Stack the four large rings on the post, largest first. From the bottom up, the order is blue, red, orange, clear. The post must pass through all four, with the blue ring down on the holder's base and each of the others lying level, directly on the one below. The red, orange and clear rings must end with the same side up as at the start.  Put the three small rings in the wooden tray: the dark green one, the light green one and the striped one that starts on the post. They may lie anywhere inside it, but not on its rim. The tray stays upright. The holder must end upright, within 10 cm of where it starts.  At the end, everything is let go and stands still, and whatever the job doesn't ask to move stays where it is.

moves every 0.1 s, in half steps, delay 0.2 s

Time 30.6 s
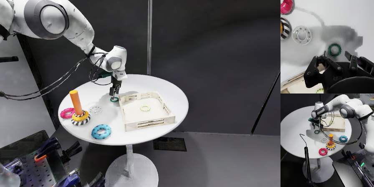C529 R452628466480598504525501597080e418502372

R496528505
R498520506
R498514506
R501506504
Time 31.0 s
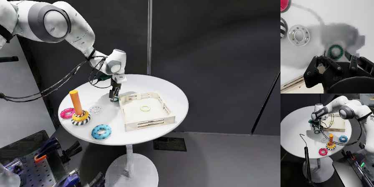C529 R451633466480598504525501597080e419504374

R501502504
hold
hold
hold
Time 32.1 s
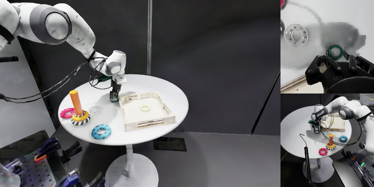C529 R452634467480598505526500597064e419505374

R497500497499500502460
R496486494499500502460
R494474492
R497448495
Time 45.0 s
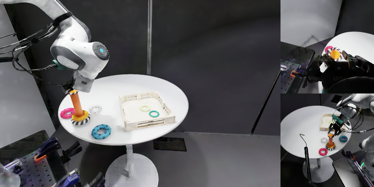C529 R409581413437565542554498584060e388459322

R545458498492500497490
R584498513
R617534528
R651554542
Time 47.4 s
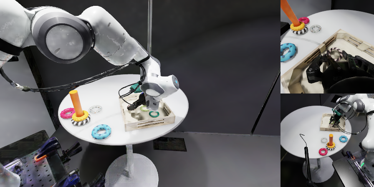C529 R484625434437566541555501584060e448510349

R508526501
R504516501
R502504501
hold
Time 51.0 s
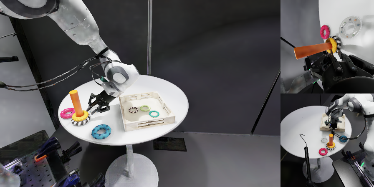C529 R427618411424564486563577512030e423488358

R501502515
R502502513
R501502511
R502502507
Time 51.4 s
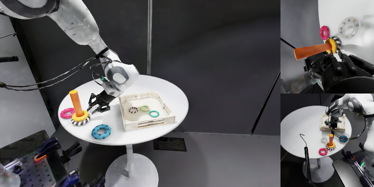C529 R427618412424564488563577510030e423488358

R503504505
R501504504
R501504503
hold
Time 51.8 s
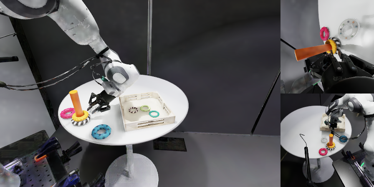C529 R427618413424564488563577510030e423488359

hold
hold
hold
hold
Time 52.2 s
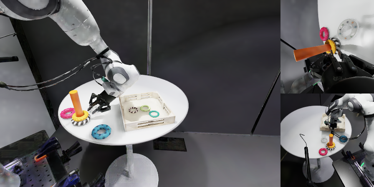C529 R427619413424564488563577510030e423489359

hold
R491506497
R480514496
R475520494
R471524492
R473524493
R475522492
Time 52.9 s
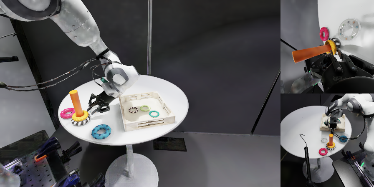C529 R425620413424563487562578509030e423489360

R479518493
R484516492
R487510494
R491506495
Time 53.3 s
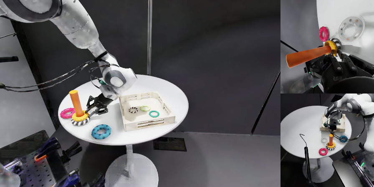C529 R423623413424563487563578509030e423490361

R493504496
R493504496
R493504496
R493502496
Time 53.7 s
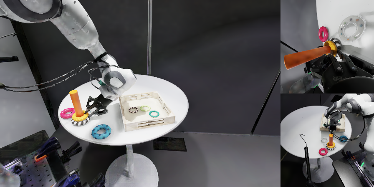C529 R422624413424563487563577508030e423490361

R497500497
R499498496
R499496496
R499494496
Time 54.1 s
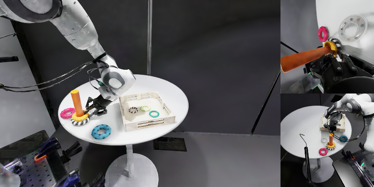C529 R422624413424564488563577509030e422490361

R499494497
R501496498
hold
hold
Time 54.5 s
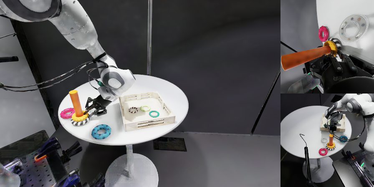C529 R421624412424564488563577510030e422489360

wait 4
R500498500500500500493
R500498500500500500493
R500498500500500500490
R500498500498500499493
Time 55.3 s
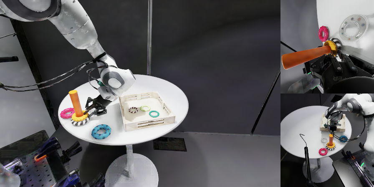C529 R421624412424564488563577510024e422489360

R500498500498500499476
R500498500498500499476
R499486496498500499476
R497474491
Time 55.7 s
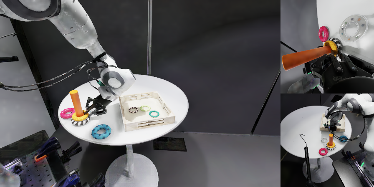C529 R421624412424564488563577510024e422489360

R497458491
R497446491
R497424491
R497408489
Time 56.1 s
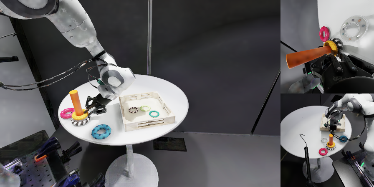C529 R421619413424564489563577511024e420486358

R497396489
R498390487
R501388485494500498490
R502390482494500498490
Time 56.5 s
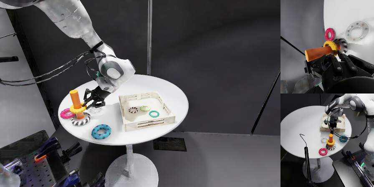C529 R421607413424564490563577512024e417480354

R502392482492500497490
R502394482492500497490
R502400482492500499490
R501406484492500499490
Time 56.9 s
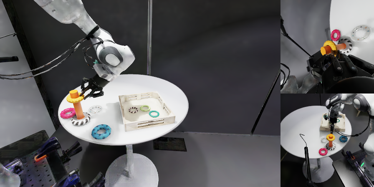C529 R421589413424564490563577512024e412473347

R503412484492500499490
R506416489492500497490
R509438509492504497490
R513458532492508497490
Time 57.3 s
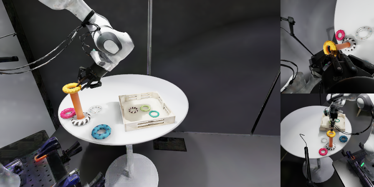C529 R420577412424564490563577512024e409469343

R517502569492522499490
R517538601493534502490
R520580631495546503490
R522612644494552504490
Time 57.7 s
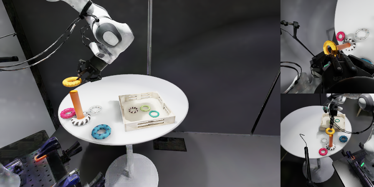C529 R422573418424565496565576507024e408469342

R523634647492556504490
R524646643492558504490
R523652634494558504490
R521654627494558504490
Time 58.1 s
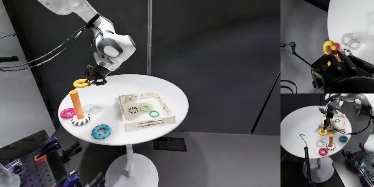C529 R425592439426565520563576487024e413476351

R518652609494554504490
R516652596494548504490
R513630570495534503490
R510612552497520503490
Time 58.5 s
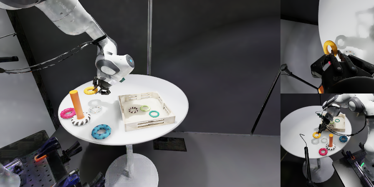C529 R426611452433564537557577471024e418485359

R509584537499510502490
R509566530
R508544526
R505528523
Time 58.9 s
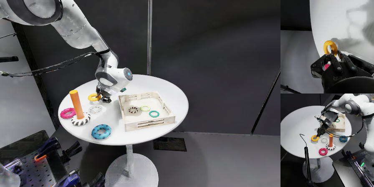C529 R427624455435565541554576464024e421492364

R504518520
R502514520
R503514518
R501514517
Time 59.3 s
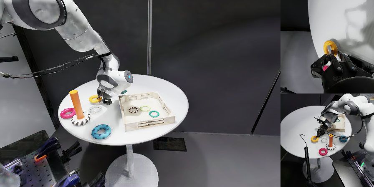C529 R427626456436564541554576464024e422495366

R502516513
R501514509
R500508506
R499504502
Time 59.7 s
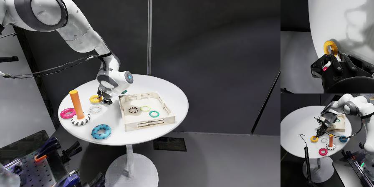C529 R428628458436564542554577465024e422496366

R500498500
R501496498
R501496498
R501496496
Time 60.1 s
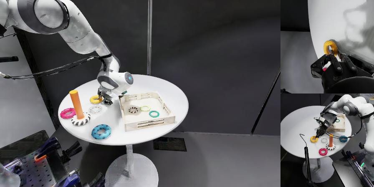C529 R428628459436564542554577465024e422497367

R501496496
R499496496
R499496496
R499496496
R499496496
R499498496498500499514
R499498496498500499505
R508484490498500499505
R516470482
R530456449497498501500
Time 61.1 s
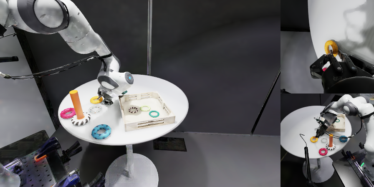C529 R428628459436564542554577465028e422496367

R537446415497496501500
R540450372497490503500
R540456341497486501500
R536466322497484501507
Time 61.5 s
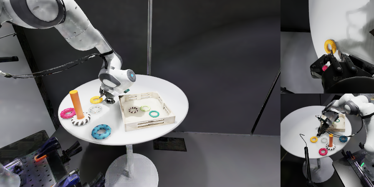C529 R436622449437565541555576465029e422491362

R530474316497484501507
R523480316497482501505
R520482319498482499500
R523482322498482499500
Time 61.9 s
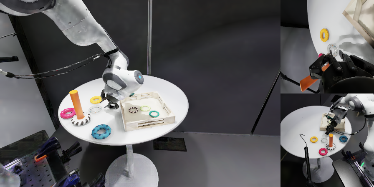C529 R443619427435566538558575467036e423485354

R527482325500482500500
R539482332500482500500
R552482338500482500500
R569486363499484502500
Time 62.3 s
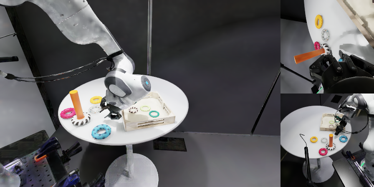C529 R449618401434568532561573471036e425480346

R580490386499484502500
R570506422499488502500
R559526448497488501500
R527546475497490503500
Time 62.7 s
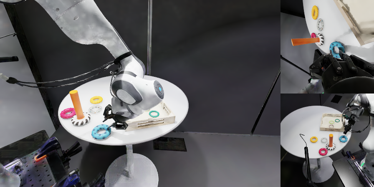C529 R460616383434569530563573474036e428479341

R501558490496490505500
R493548496496490505500
R496536499497492503500
R504522501499494502500
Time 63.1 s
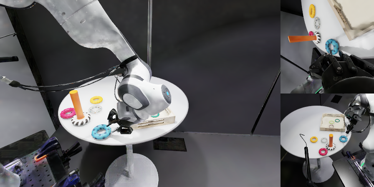C529 R461620380433568528563573474036e431482341

R508516501
R510514501
R508514501
R506512500
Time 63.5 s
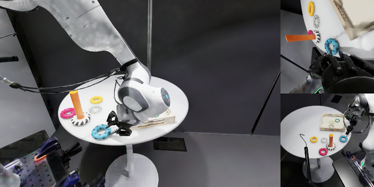C529 R461621380432568528563573475036e432483342

R505510497
R504506495
R502502494
R501498496
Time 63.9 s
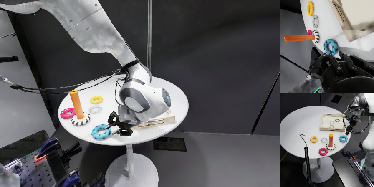C529 R462623380432568527564573476036e433485342

R498496499
R497494501
R496494501
R496494501
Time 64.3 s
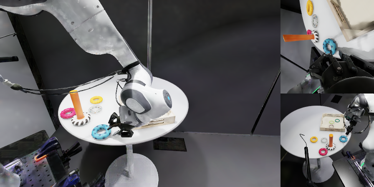C529 R462624380431568526563574476036e434485342

R496494499
R496496499
R498496499
R498496499
R488504504
R478512508
R472518509
R469524511
R475524511
R482526511
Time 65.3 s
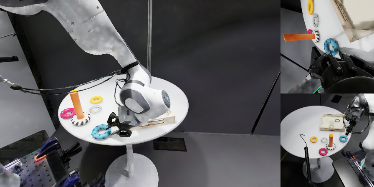C529 R459624380430567526562575477036e434485343

R488524511
R491524509499504496500
R494524511499504496500
R497524509499504496500
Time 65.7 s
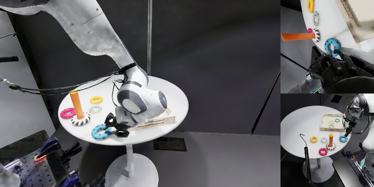C529 R457625381430567525562575477036e434485343

R497526509501506496500
R499526508501506496500
R499524508501506496500
R499522508501504496500
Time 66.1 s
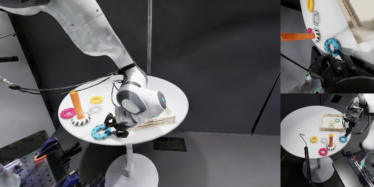C529 R456626381430567524563574477036e434486343

R501520509501504496500
R501518509501504496500
R499516508
R499512504
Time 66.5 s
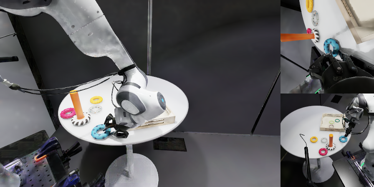C529 R456628382431567525563574476036e434486344

R499506502
hold
hold
hold
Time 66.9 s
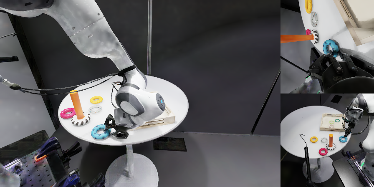C529 R456628382431567526563574476035e434486344

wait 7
R499504497501500498495
R499506497501500498495
R499506497500500500492
R499504497
R499506497498500499491
R498506499500500500494
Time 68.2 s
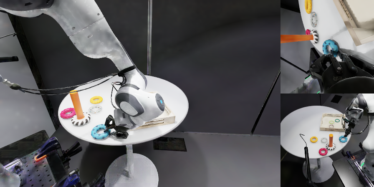C529 R456629382431568526563573476027e434486344

R499504497498500499473
R499504497498500499474
R497492497498500499474
R494478494
